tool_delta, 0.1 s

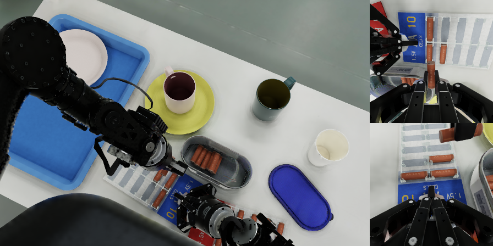R -13 982 148, -56 71 43, 61 0 80, 0. L -41 907 212, 18 98 3, -86 14 50, 13. Camera 1000, 0 95 33, 100 0 0

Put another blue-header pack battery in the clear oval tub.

R500500500500500500501 L444470520504489497487
